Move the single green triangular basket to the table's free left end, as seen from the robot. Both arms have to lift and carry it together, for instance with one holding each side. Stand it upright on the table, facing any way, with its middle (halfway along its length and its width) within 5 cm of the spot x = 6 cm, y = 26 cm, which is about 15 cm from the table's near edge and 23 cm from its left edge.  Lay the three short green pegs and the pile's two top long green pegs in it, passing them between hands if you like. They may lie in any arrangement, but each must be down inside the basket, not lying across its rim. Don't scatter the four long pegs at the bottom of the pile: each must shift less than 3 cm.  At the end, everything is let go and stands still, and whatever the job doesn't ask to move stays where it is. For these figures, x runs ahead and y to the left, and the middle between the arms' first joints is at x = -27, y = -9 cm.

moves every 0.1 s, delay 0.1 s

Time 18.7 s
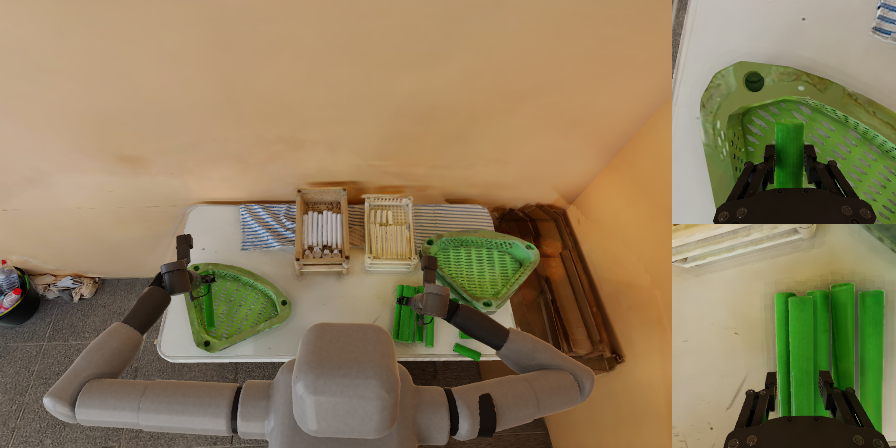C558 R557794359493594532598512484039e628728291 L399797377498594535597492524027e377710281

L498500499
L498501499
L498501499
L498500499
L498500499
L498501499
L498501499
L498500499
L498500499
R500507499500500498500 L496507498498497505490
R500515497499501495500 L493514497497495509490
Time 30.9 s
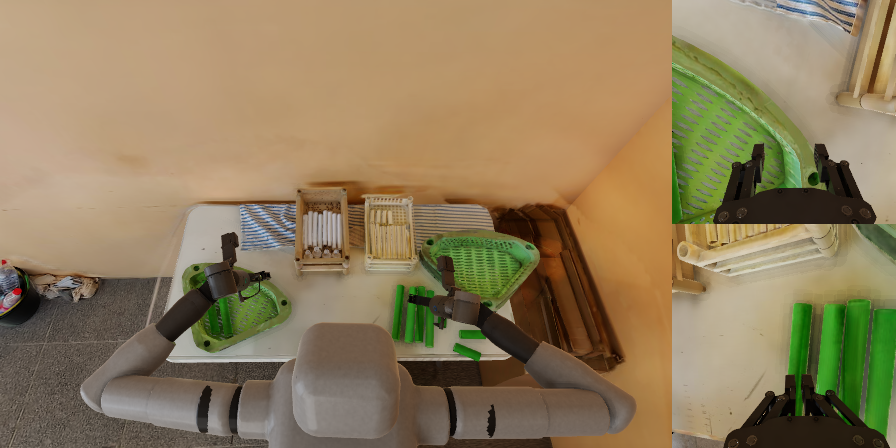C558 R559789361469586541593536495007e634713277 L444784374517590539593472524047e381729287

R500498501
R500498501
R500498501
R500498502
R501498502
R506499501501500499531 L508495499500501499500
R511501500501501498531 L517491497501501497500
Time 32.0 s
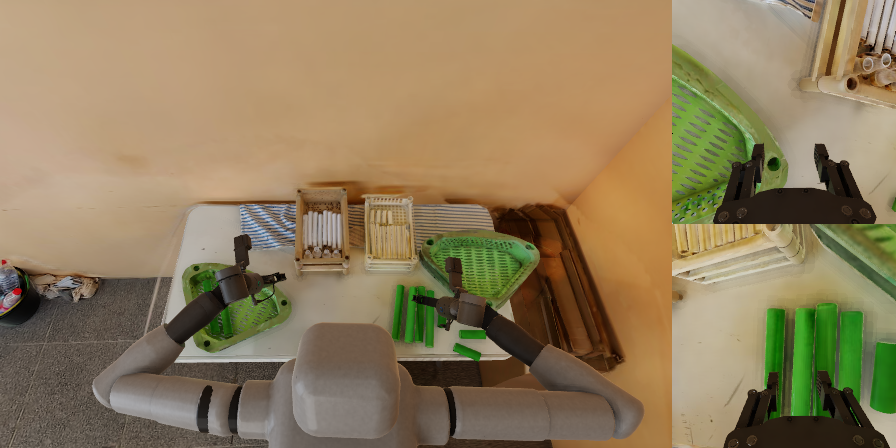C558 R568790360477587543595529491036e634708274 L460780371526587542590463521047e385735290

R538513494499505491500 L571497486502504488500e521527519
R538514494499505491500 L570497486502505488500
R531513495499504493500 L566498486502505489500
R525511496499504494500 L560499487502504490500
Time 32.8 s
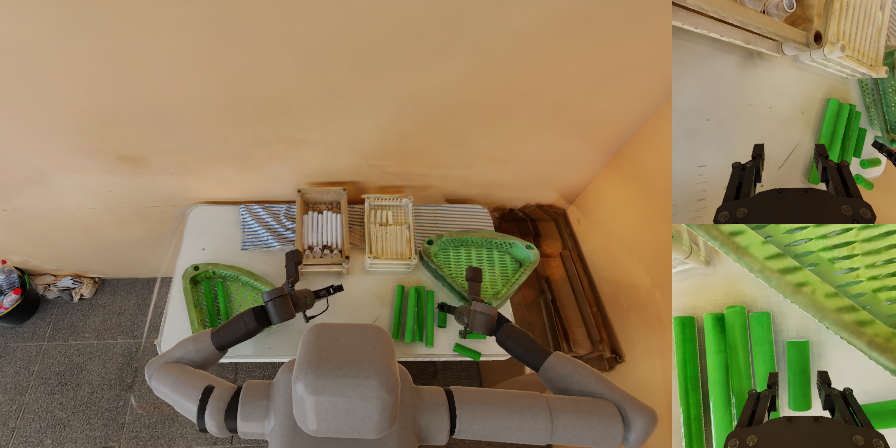C558 R589798357496591542597513481036e634703270 L503779363550575543579440512047e400753300

hold
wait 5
R499506502498499500500
R499513504495499500500
R499515506495499501500
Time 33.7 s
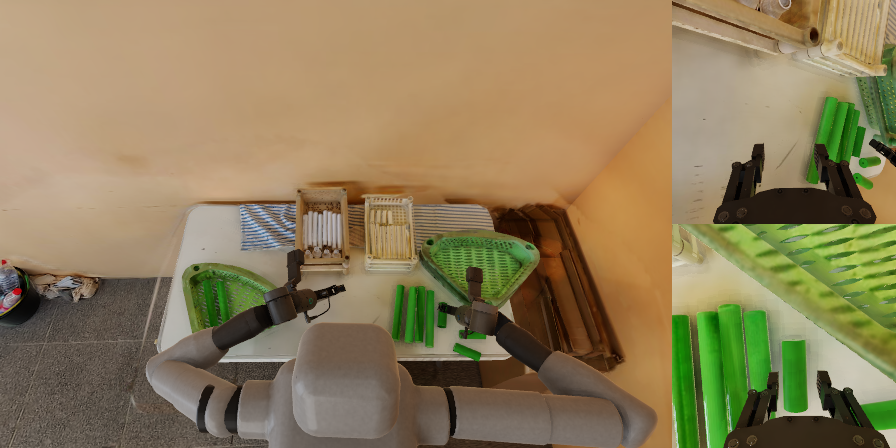C558 R590800357496592540597512481036e634704271 L503779363551575543579440512047e400753301

R499514509496499501500 Le495492505
R499514509 Le494490506
R498515509499499501500 L498500501
R499512506
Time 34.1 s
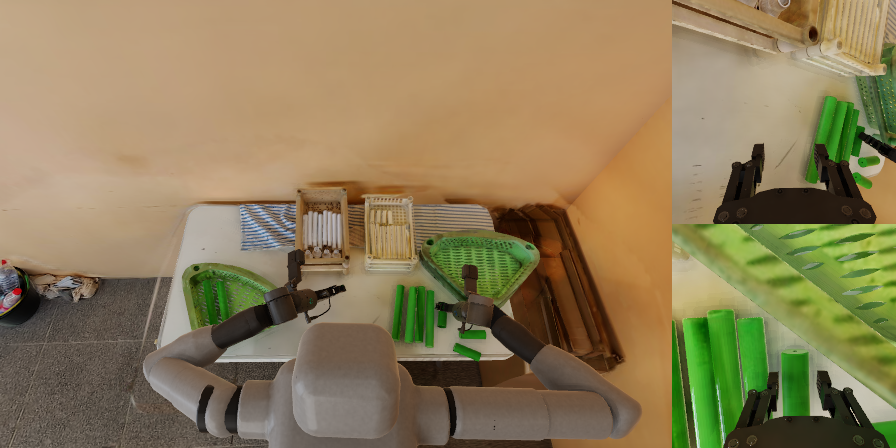C558 R589807360495593535598512482036e634711275 L503778363551575543579440512047e399751302

R499509504
R499505502499500500473
R499502500499500500473 Le497495502
R500500500500500500482 Le497495502
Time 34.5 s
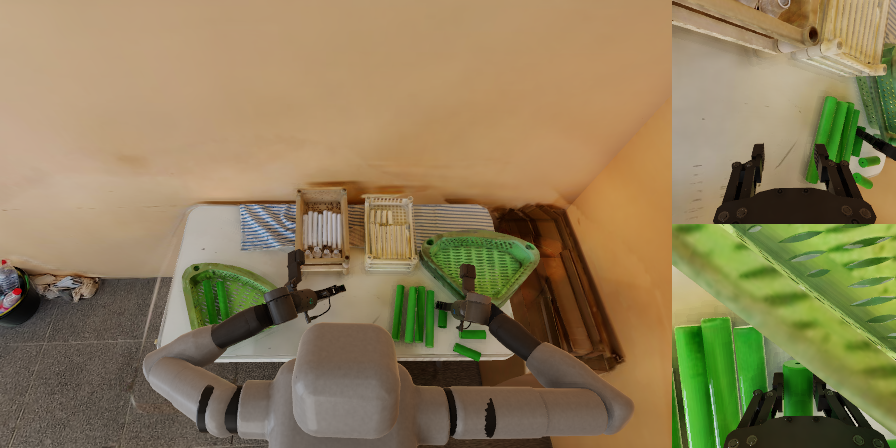C558 R589810361495594535598512482027e634715277 L503779363551575543579440512047e399750303

R499500500500500500483
R499500500500500500483
R501491496
R502482492
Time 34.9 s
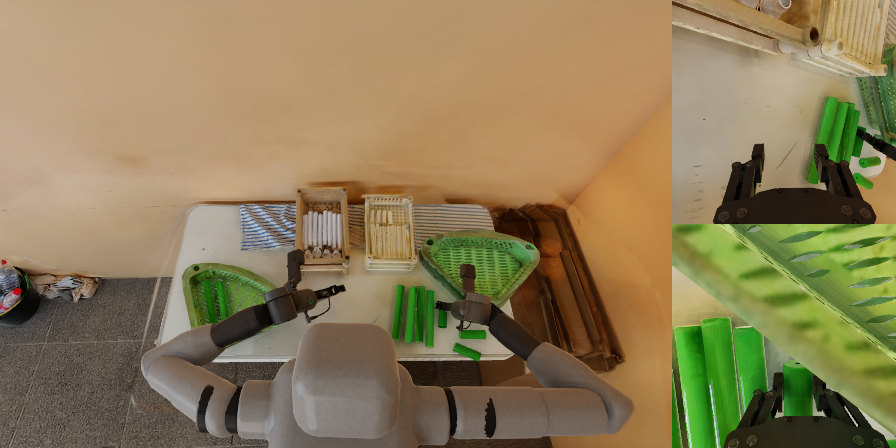C558 R589809361495594534598512482027e634714276 L503779363550575543579440512047e399749303

R492466495501500504490
R480455498502499507490
R461458506503497511490 L500501500e496494503
R446467512504495514490 Le495493503
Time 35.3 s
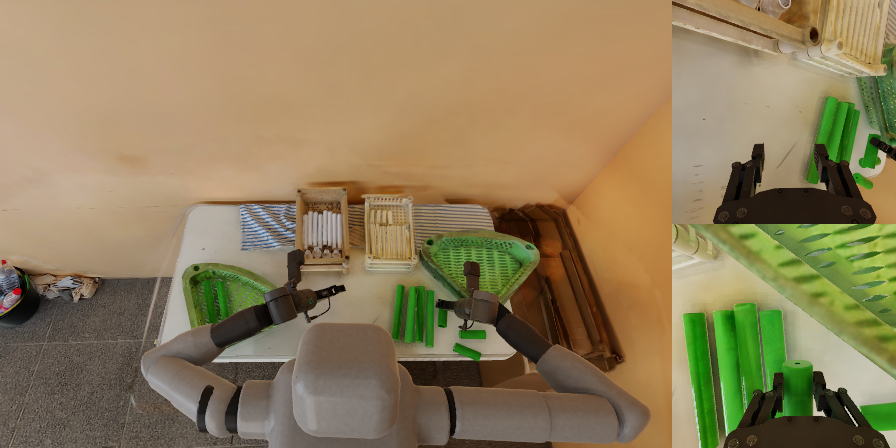C558 R584796358488593535596520482027e634708273 L503779363551575543579440512047e398749303

R437478514503492516490
R435485514503491516490
R435489514502492514490
R436491513501492511490 L500501500501501500500
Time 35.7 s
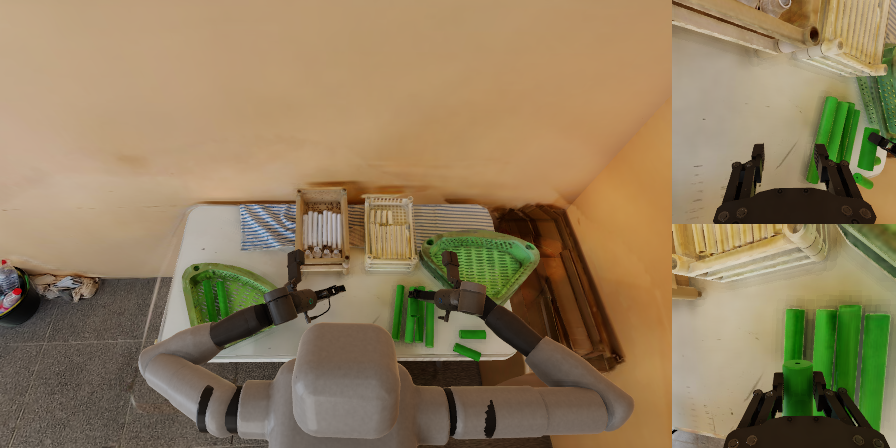C558 R556788364462585536590543494027e632719281 L503779363551575543579440512047e397747304

R434492512501492509490e479552532
R434493511501492508490e473554533
R433494510500492507490 Le498495503
R435495510500492506490 Le497494503
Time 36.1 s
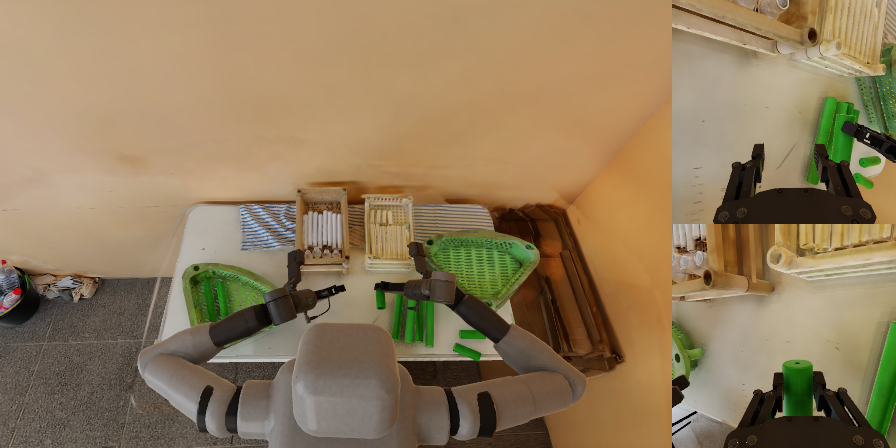C558 R529786369449580531585552504027e623736295 L503779363551574543579439511047e397747304

R440495509501493505490
R446497508500494503490
R461497506500495502490e470520521
R473497505500497502490e478515512
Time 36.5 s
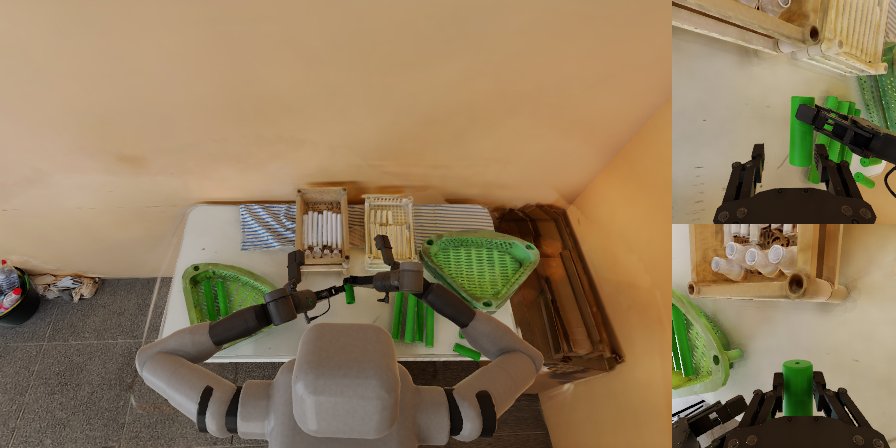C558 R509785372443578527582556511027e611746306 L503779363551574543579440511047e396746305

R488498503
R496499501
hold
hold
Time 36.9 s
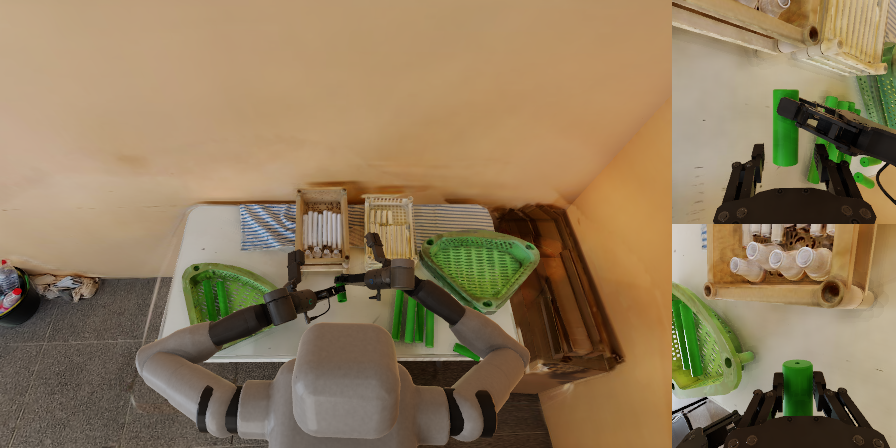C558 R504785373441577526581557512027e607749309 L503779363551574543579440511047e397746305

L506508500
L511517500500501500500
L513519498
L511517499
L507509499499501500461
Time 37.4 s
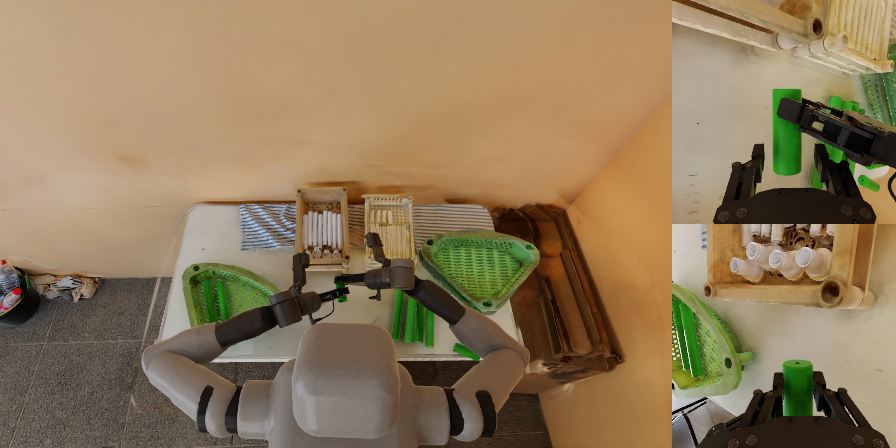C558 R504785373441577526581557512027e607749309 L507784363551574543579440510047e399748305

L503504499499501500461
L501501500499500500473
L501500500500500499481
L501500500500500499481
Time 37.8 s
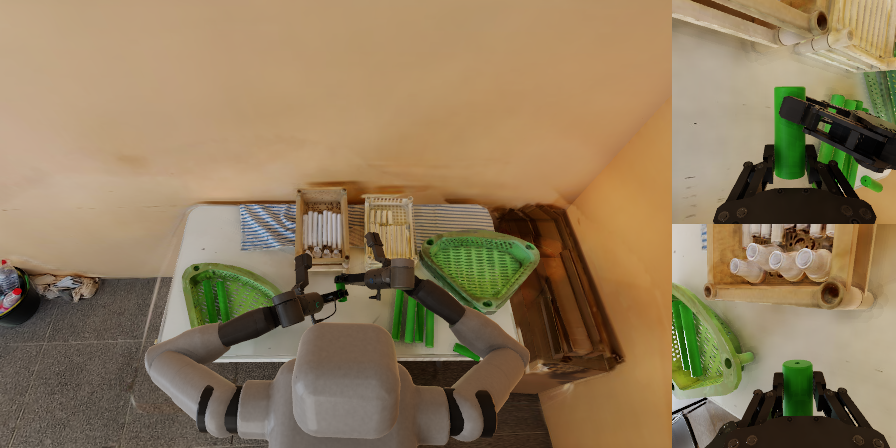C558 R504785373442577526581557512027e607749309 L507786363551575542579440510028e400749306

L501500499500500500481
R500499499500500500519
R500500500500500500519
R500500500500500500515
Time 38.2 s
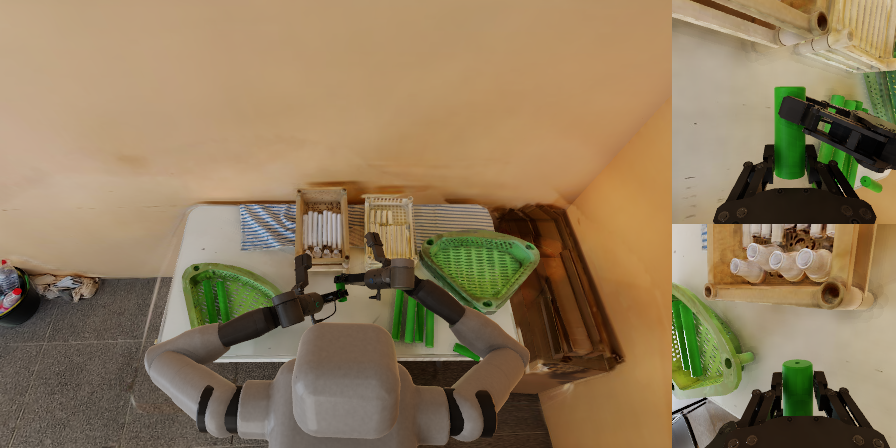C558 R504785373442577526581557512035e607749309 L507786363551575543579440510028e400749305

hold
hold
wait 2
R508493499501499499500 L494501500
R516487499 L487502500
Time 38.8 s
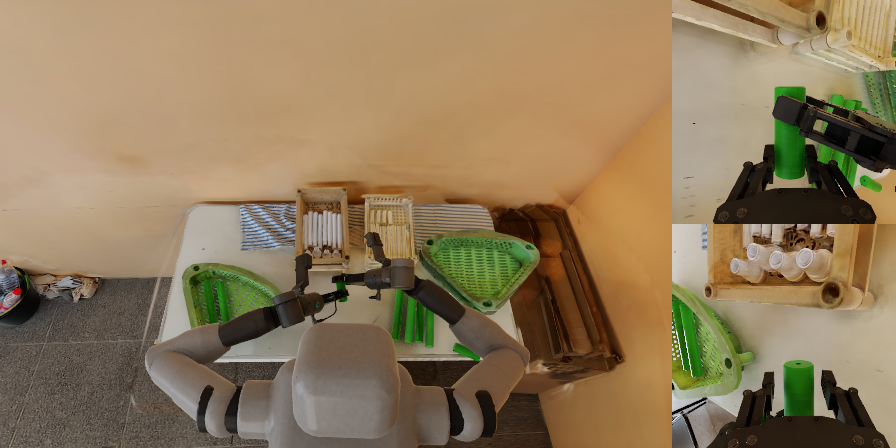C558 R505784373442577526581557513044e608748308 L508786363552574542579440510028e399749305

R533485493502494497500 L473503502499499502490
R547487486502490494500 L464504502499499503490
R557494482503488492500 L454503504500498506490
R559500477505486491500 L448503504499498509490
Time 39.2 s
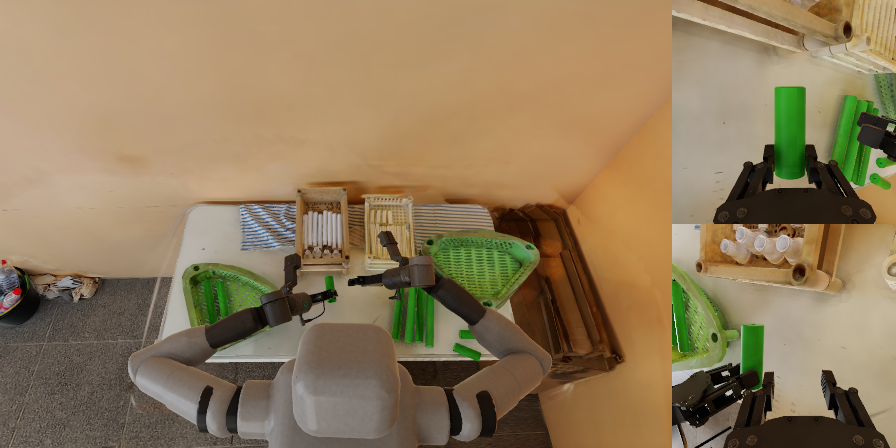C558 R519780368444580521582552523044e617741303 L497787363549576542581442511028e392743300

R561508472505485490500 L446502505499498510490
R559512469505484490500 L445501506499497511490
R559514469506484490500 L445502506499497511490e485477481
R558515468506483490500e522450458 L446502506499497510490e487478481
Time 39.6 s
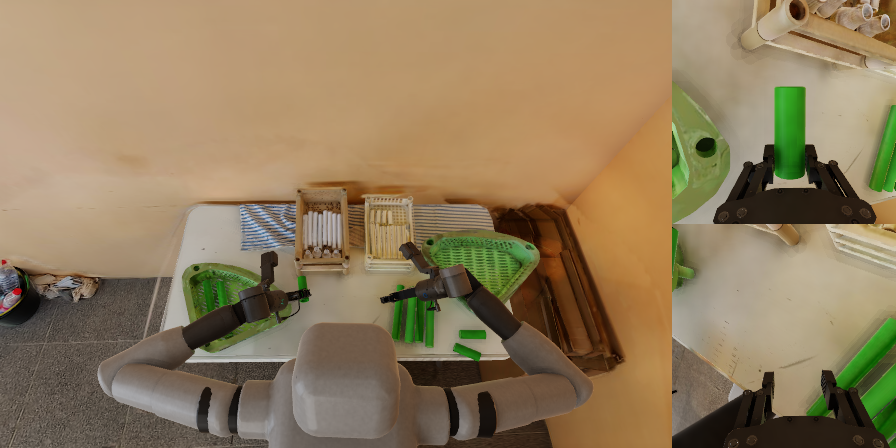C558 R543782357451585516580538546044e628728287 L476789364537584541588455514028e384731294

R559516466507483490500e519429459 L445507504498497510490
R565518463508481489500e512415459 L445508504498497510490
R569521457509479488500e501408462 L445508504498497510490
R567521457509480488500e490412471 L445508504498497510490
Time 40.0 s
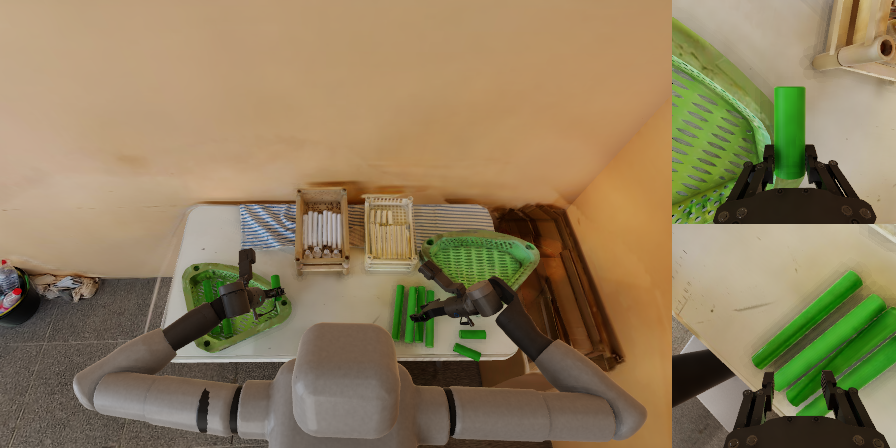C558 R566787347458589518570520568044e634705273 L455791366524589539593468517028e379722287

R561521459509482489500 L446509504498497509490
R558520462510484491500 L446509504498497509490
R552518466509486493500 L453508503499498508490
R548516471509488494500 L461507502499498506490
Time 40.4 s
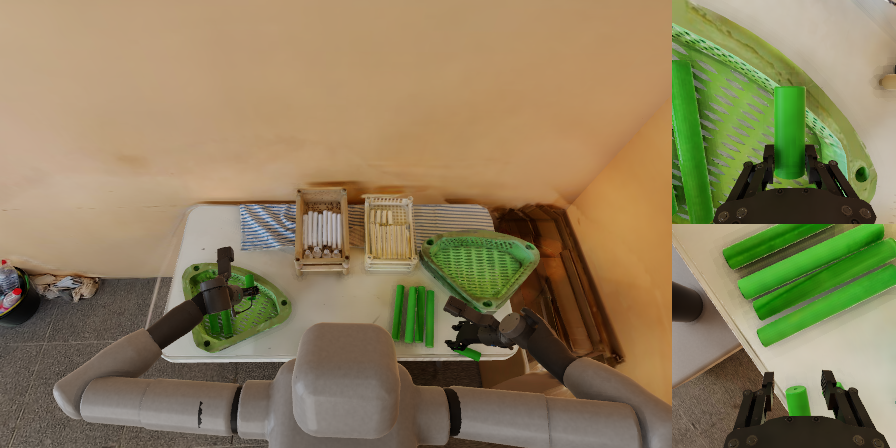C558 R589794333465591523550497586044e628677264 L434795367511592538596480521028e377713283

R534512479507492496500e495492491 L472506500498498504490
R524509484504495497500e498499491 L479504500499499504490
R510503494503498499500 L489502500
R504501498 L495501499
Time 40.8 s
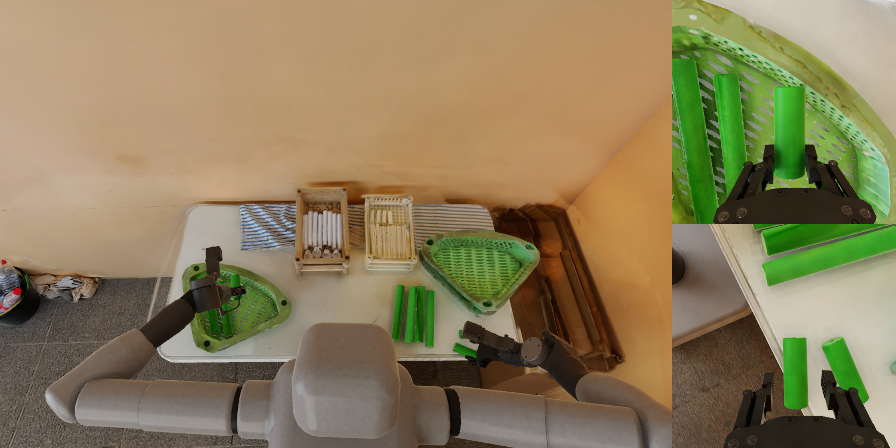C558 R601799325467590528539487591044e626673262 L425797368505593537596486522028e377710281

L498500500
L498500500
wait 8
R503508500 L498507499498498504490
R505515500 L495514498497496508490
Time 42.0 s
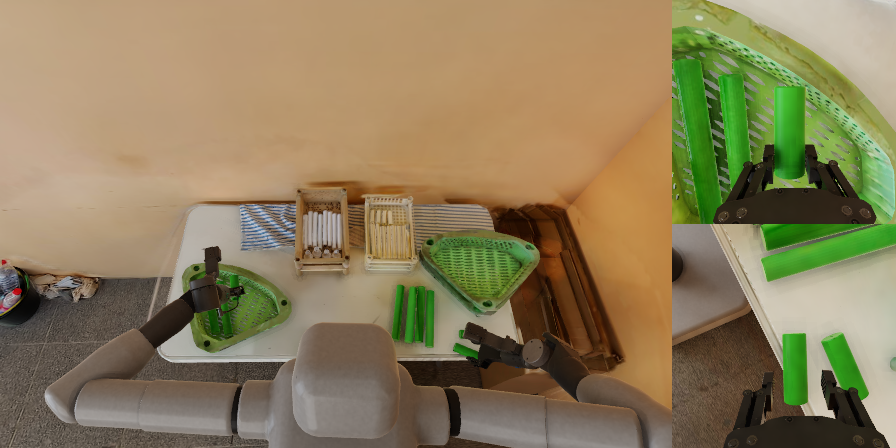C558 R602799325467590528539486591044e626673262 L423797368503593536597488523028e377711281

R508522498 L500523499498497508490
R510525498 L501528498498498507490
R509520498 L503525497498499503490
R507514498 L503517498
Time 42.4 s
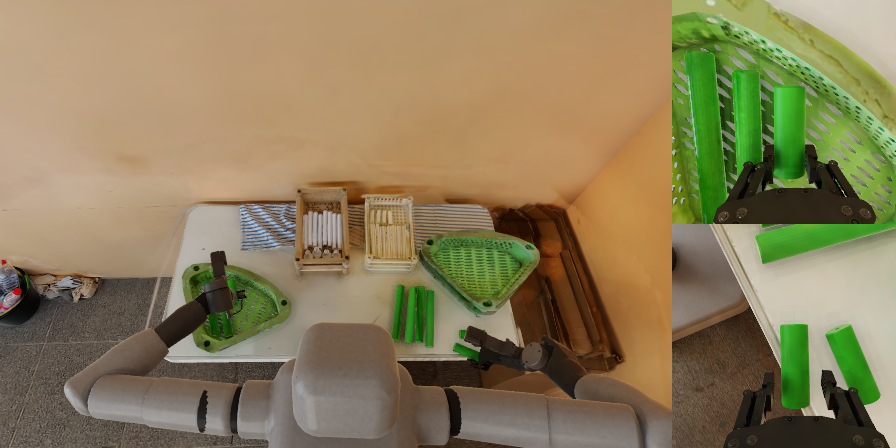C558 R605807325467590529539486591044e629679264 L421806367491594533596500527028e379720285

R504507498499499500464 L502508500500499500514
R501503498499499500464 L502504499500499500510
R500501500500500500477 L502501500500500499507
R500501500500500500482
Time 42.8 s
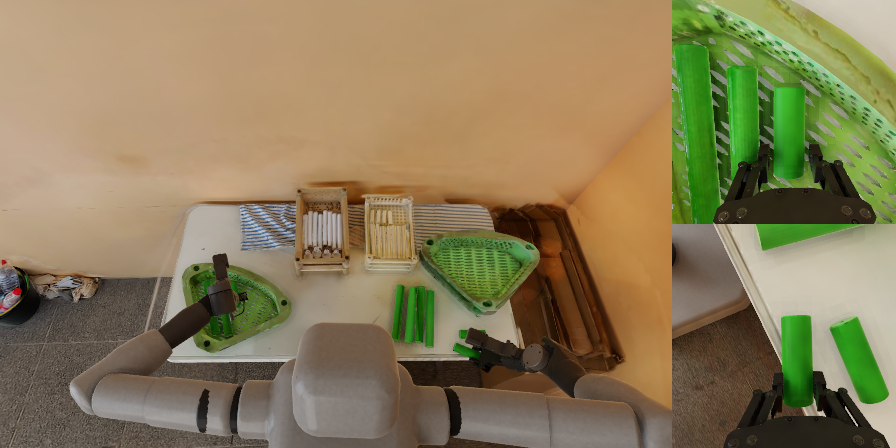C558 R606809325467590528539486591027e630681265 L422809367491594533596500528037e379723286

R500501499500500500482
R500501499500500500482
R496491500497501501490 L501493501
R493481501494501502490 L501485502501500498500
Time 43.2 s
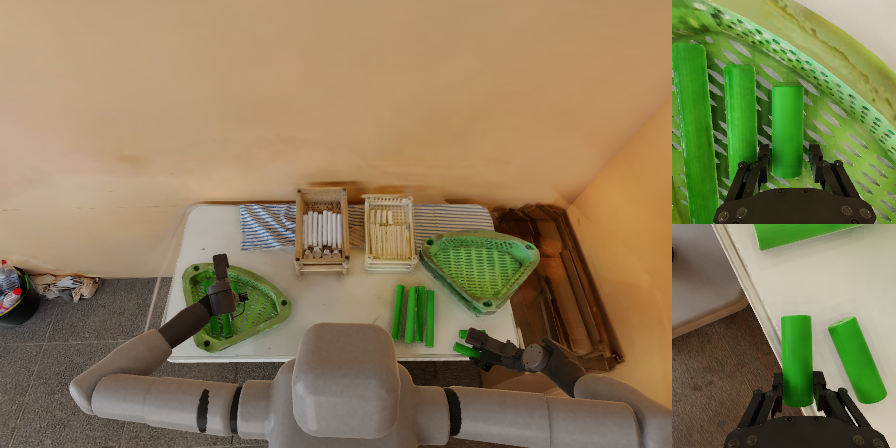C558 R606809325467590527539487591027e630681264 L422809366491594533596500528037e379722286

R479469510491505504490 L506470506503501495500
R466464516488508506490 L509461506503501494500
R450466521487511508490e505514496 L521457508504501493511
R442472523487514509490e510528502 L531456509504502491511
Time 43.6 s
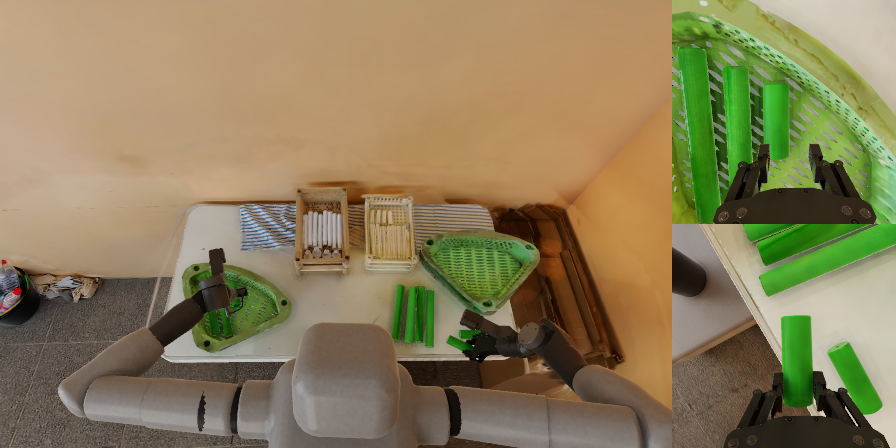C558 R596798328463592516549505587027e629680263 L425798367498594534596492528039e378717284

R434478525489515510490 L543465508504503490507
R435484524490516509490 L549474508505502491500
R434487524492516510490 L558484505504503490500
R434489524493516510490 L559487505504504490500
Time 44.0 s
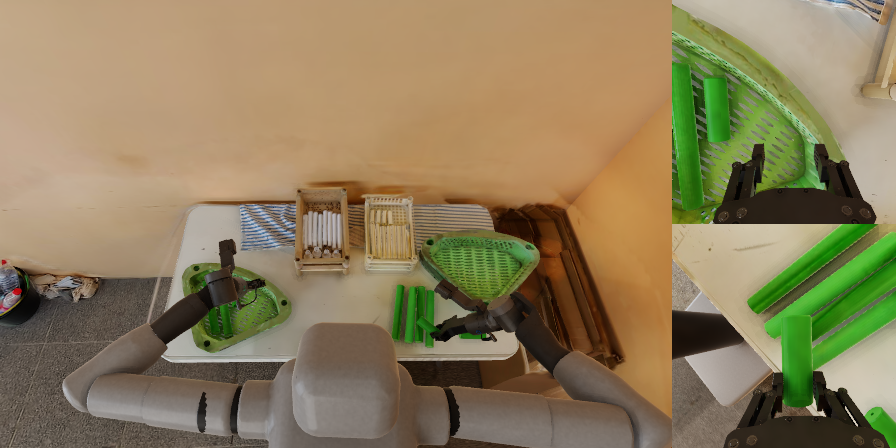C558 R571790337454588510567526570027e633695268 L442786369511592538594478525047e379719287

R435491523493517509490 L559489505503504489500
R434491522494516509490 L559491504503503488500e518536520
R434492522496516509490 L559492504503503488500e520536520
R434493522496516509490 L560493504503503487500
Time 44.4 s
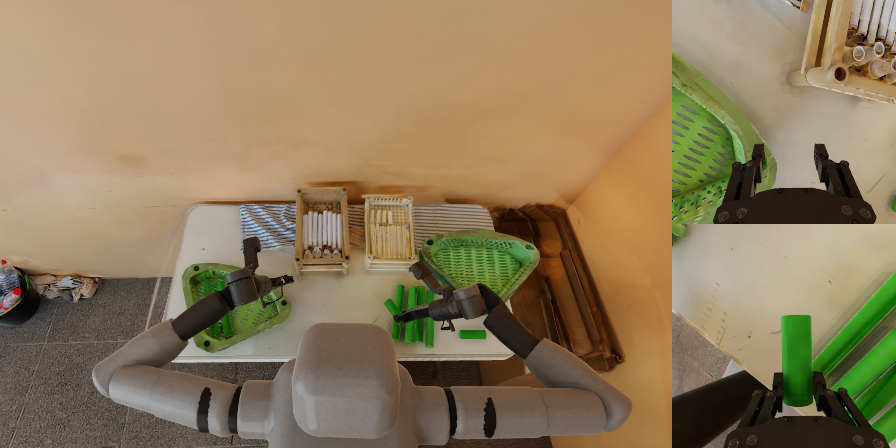C558 R545787348447583516578541547027e632718279 L465782371527587541591463520047e385732295

R434495520496516509490 L559494504502503488500
R434496521497516508490 L558495504502503488500
R439496518498514507490e462551530 L550495504502503489500
R444497516498513507490e459547524 L542496503502503490500
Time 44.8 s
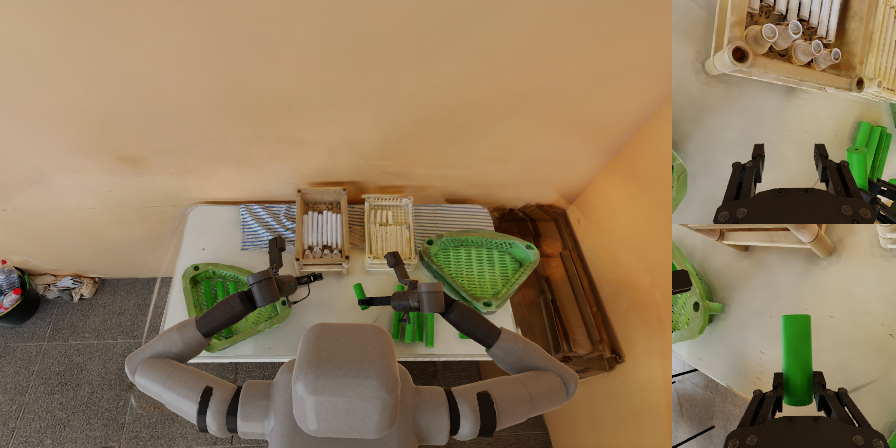C558 R519785358444578527582551525027e622738293 L488780373542580543584448515047e394744302

R459498511498510506490 L530497503501502493500
R472500506498506504490 L522499501500501495500
R487501503499503502490 L511499501
R496501500 L504499500
